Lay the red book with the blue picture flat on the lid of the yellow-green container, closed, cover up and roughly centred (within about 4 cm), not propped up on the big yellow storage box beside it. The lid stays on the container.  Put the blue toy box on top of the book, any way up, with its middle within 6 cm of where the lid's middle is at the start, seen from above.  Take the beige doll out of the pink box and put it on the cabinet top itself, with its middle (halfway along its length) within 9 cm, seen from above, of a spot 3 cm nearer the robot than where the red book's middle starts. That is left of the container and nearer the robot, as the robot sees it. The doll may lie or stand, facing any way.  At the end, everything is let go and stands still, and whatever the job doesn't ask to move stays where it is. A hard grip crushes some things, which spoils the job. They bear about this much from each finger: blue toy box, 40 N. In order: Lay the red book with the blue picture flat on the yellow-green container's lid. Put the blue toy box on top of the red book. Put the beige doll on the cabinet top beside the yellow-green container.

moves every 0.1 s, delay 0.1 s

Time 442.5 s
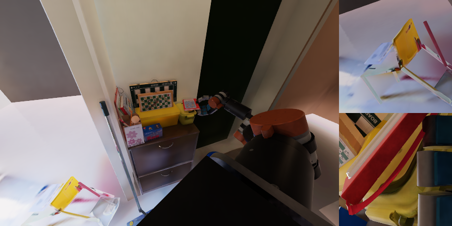C533 R552628474400502499498400493004e610599372 L351709232419540543550506587144e399643161 E458534

R496512504
R498507503
R499507501
R500511500
R500511499
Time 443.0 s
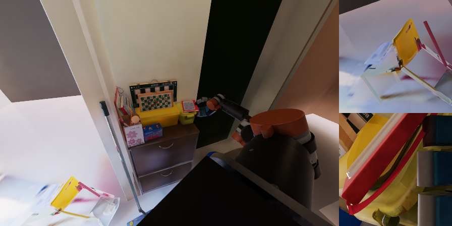C533 R551634475400502498498400493005e608600372 L351709232419540543550506587144e399643161 E458534

R503505500499499500515
R505500500499499500515
R506497501500501500520
R507497500500500500515
R510498500500500500512
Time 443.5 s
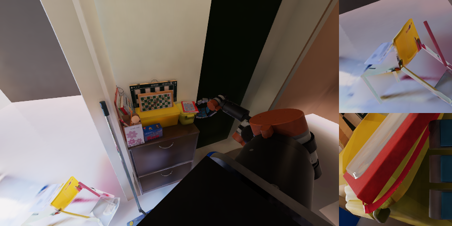C533 R554635475400502497498400494027e609600372 L351709232419540543550506587144e399643161 E458534

R513499501500501500508
R512500500
R512498500
R513496501
R512496501
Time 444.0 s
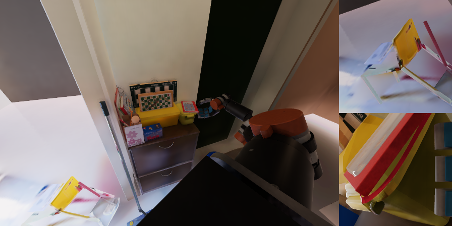C533 R560634475400502497498400494034e611599371 L351709232419540543550506587144e399643161 E458534

R506491501499500499500
R502487502497501499500
R500485502
R500484502498501499500
R500488502
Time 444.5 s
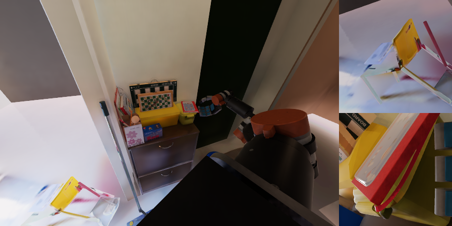C533 R562629475400504499496400497034e611597373 L351709232419540543550506587144e399643161 E458534

R495489501499500499500
R492489500498500499500
R495493501
R492497500
R488499498
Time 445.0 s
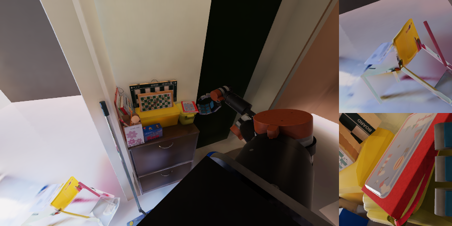C533 R560625476400505499495400500034e608594376 L351709232419540543550506587144e399643161 E458534

R491500499
R491500499
R488500498
R491500499
R502496500501501499510
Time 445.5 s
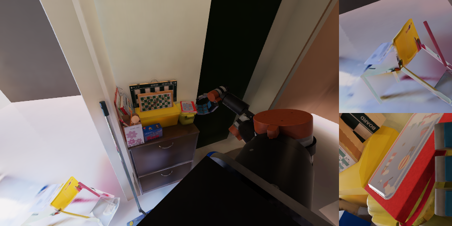C533 R554625475400505499495400500034e606595376 L351709232419540543550506587144e399643161 E458534

R509492501502502500510
R511492501502501500505
R511492501502501500500
R511491501502502500500
R507490501506504500517
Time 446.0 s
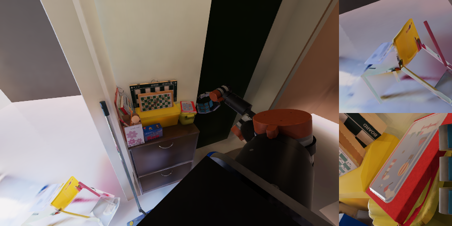C533 R558621476400505502495400497042e609595375 L351709232419540543550506587144e399643161 E458534

R503487500510506500517e514512488
R502492498508505499508e510510490
R501492499508505500517
R502489500510506500517
R501492498508504500508
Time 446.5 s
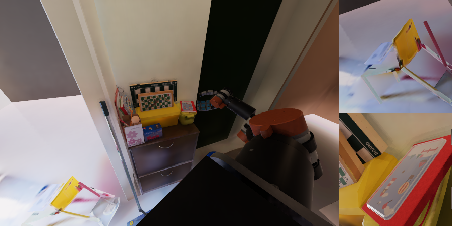C533 R560613476401502515494403478072e615599369 L351709232419540543550506587144e399643161 E458534

R502492498508505500518
R503488500510507500517
R501493499507504499507
R499498499
hold
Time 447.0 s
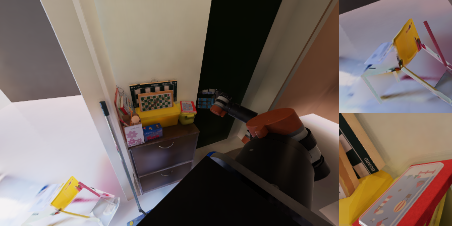C533 R561610476403500523492406467087e618601366 L351709232419540543550506587144e399643161 E458534

hold
hold
R500501499e500500499
R501506496501500496500e501502498
R501512493502500492500e502503496
R500516489502499489500e503504494
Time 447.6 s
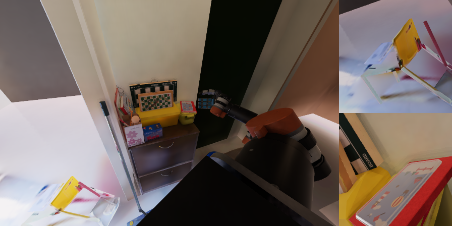C533 R561611475403504524488407465087e619602365 L351709232419540543550506587144e399643161 E458534

R500520485503499486500e504506492
R500522482504499484500e505507490
R499522478505497483500e507508488
R498520474506497483500e508508486
R497518471507497483500e508508485
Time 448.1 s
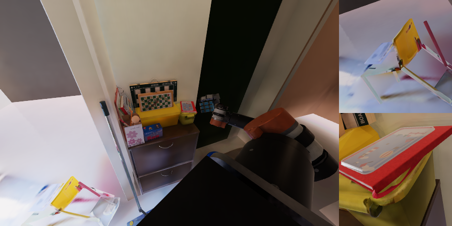C533 R561622464408532523461420456087e622606359 L351709232419540543550506587144e399643161 E458534

R494516468509495483500e510508483
R493513465509494485500e511507482
R492509461509494487500e511506481
R491505461509494489500e511504482
R490502460509494490500e510503482
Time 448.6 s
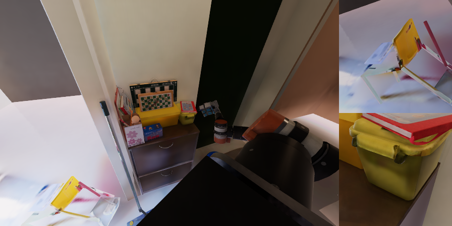C533 R557627444418552522447443437088e628610350 L351709232419540543550506587144e399643161 E458534

R490499460509494493500e510502482
R491497463508494495500e510501483
R493495465507494496500e510500484
R494493469506495497500e509499486
R496493475505497498500e506499490
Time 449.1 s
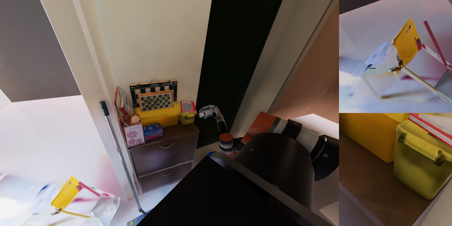C533 R553624425421557522450459424088e632611342 L351709232419540543550506587144e399643161 E458534

R497495482504498499500e504499493
R498498489e503499495
R499499496e502499498
hold
hold
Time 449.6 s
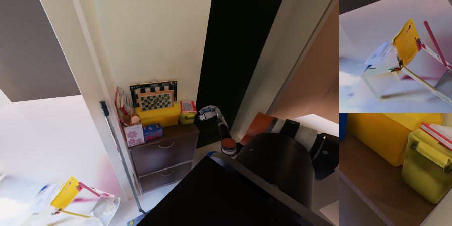C533 R552623420421557523451462422088e633612340 L351709232419540543550506587144e399643161 E458534

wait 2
R497503500500499500500e499500501
R487513499498498499500e491506504
R474525498497498497500e479516508
R459531496496497496500e468522512
R444533494496494495500e458524516
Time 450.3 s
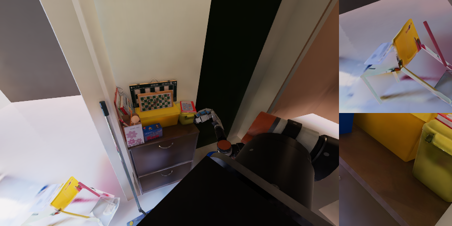C533 R541633419423561517452461422088e624616343 L351709232419540543550506587144e399643161 E458534

R430529492498492494500e449522520
R422523490500491491500e440518524
R416512490504490490500e435510525
R414500490507489490500e432502525
R419490490509489490500e435494523
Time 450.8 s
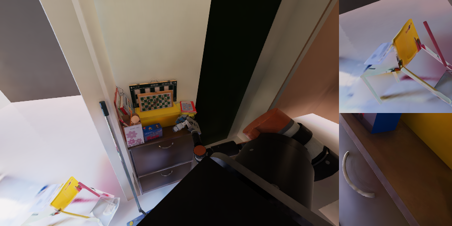C533 R504645414432573507459469414088e597624353 L351709232419540543550506587144e399643161 E458534

R426479493512491491500e438487521
R436474494514493491500e444483517
R450473496513495492500e455483512
R464476498510496495500e467485509
R479484499506498498500e482490505
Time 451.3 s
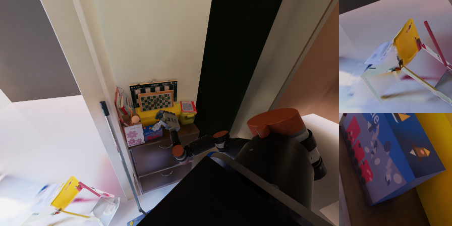C533 R468634410445582516468498405089e568618362 L351709232419540543550506587144e399643161 E458534

R493493500e493496501
R499498499
R500500500
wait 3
R499505500500499499508
R499511499500499499508
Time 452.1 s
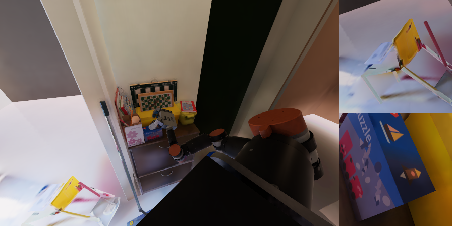C533 R466632410445582518469500405090e564617363 L351709232419540543550506587144e399643161 E458534

R500513499
R500514499
R500511500
R500511500
R500512500
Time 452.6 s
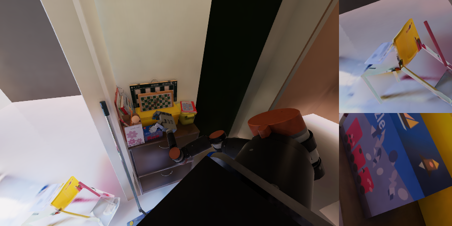C533 R466640410446582518469500405094e564619361 L351709232419540543550506587144e399643161 E458534

R500513500
R500513500
R500513499
R500510499
R500510500
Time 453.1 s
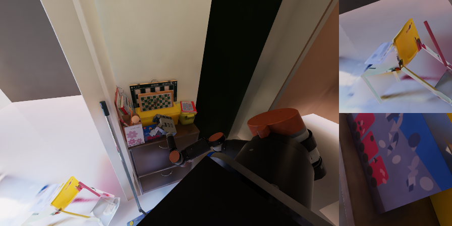C533 R466646410446582518469500405095e563621359 L351709232419540543550506587144e399643161 E458534

R500512500
R500510500
R502505502500499500492
R504501504500499500492
R505500505500500500487
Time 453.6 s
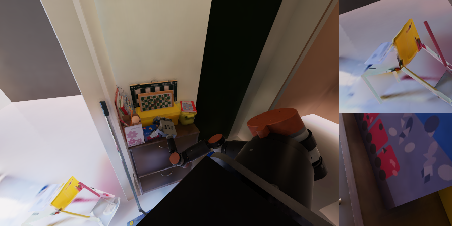C533 R467650410445582517470500405090e563621358 L351709232419540543550506587144e399643161 E458534

R505499504500500500491
R505499504500500500491
R505500505500500500492
R505500505500500500488
R505499504500500500491
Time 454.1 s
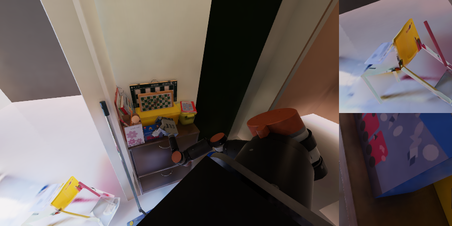C533 R470651413445582517470500404064e566621359 L351709232419540543550506587144e399643161 E458534

R506499504500500500488
R506500505500500500492
R503500503
hold
R501493501
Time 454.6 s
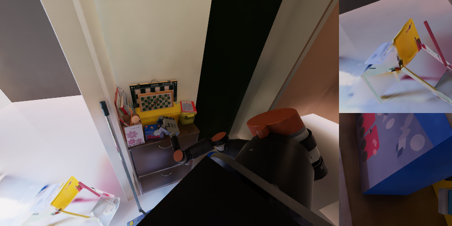C533 R471650414445582517471500404051e568620361 L351709232419540543550506587144e399643161 E458534

R502488501
R503486502
R503486502
R503485501
R503485501
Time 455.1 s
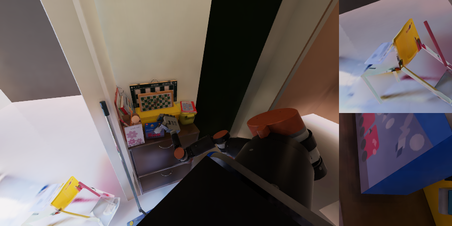C533 R473644415446582517471500404051e570619363 L351709232419540543550506587144e399643161 E458534

R503485502
R502488502
R501493501
R500498500
hold
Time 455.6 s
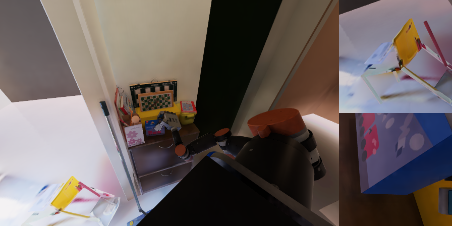C533 R474639415446582517471500404051e573617365 L351709232419540543550506587144e399643161 E458534

hold
R505496501500502500500e503499500
R519486505500505500500e511499502
R537474510500509501500e523498503
R553463514500512502500e532497504
R565455514499514503500e537495503
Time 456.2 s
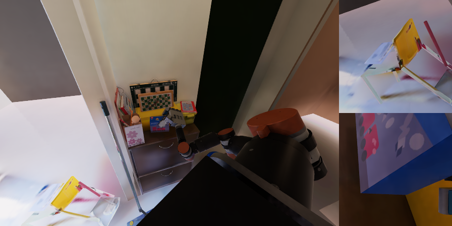C533 R489629419448582524458500409051e581616366 L351709232419540543550506587144e399643161 E458534

R572450512500515503500e538493502
R573450508500515503500e536492501
R567455505500513503500e532492500
R555464502500510502500e526493499
R532479500500506501500e516495499
